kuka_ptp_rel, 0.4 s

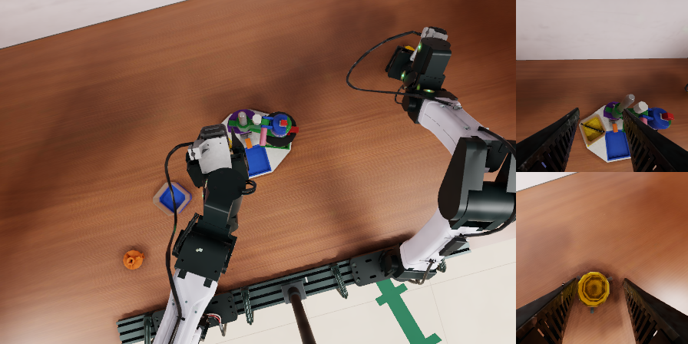R joints -18 124 68 10 9 10, 486 -439 18, 61 -37 -70, -53 -85 -1, 63. L joints -34 81 56 -10 -21 -17, 377 71 218, 85 -13 -51, -12 -99 5, 59. Camera 263 22 888, 4 -1 -100, -26 -97 0

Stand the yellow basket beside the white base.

R: PTP_REL {A1 0.01, A2 -0.10, A3 -0.07, A4 -0.03, A5 0.01, A6 0.02}
L: GRIP(59.5)
